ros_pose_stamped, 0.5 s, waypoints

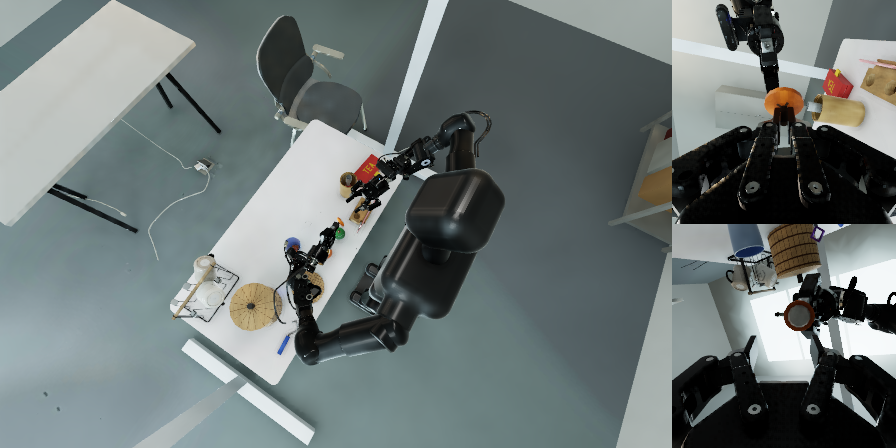R 299 -106 280, 37 92 -16, -88 40 25, 57. L 313 -5 264, 4 -100 -7, -20 6 -98, 10. Camera 147 261 1297, 16 -25 -95, -85 -53 0
right_pose: {position: {x: 0.2988, y: -0.1060, z: 0.2801}, orientation: {x: -0.342, y: 0.682, z: 0.429, w: 0.484}}
right_gripper: {position: 0.0573}
left_pose: {position: {x: 0.3125, y: -0.0050, z: 0.2637}, orientation: {x: 0.086, y: -0.727, z: 0.679, w: 0.056}}
left_gripper: {position: 0.0101}

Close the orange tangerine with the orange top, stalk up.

right_pose: {position: {x: 0.3260, y: -0.1766, z: 0.2801}, orientation: {x: -0.310, y: 0.776, z: 0.297, w: 0.462}}
right_gripper: {position: 0.0576}
left_pose: {position: {x: 0.3111, y: 0.0081, z: 0.2343}, orientation: {x: -0.043, y: -0.814, z: 0.579, w: -0.005}}
left_gripper: {position: 0.0061}
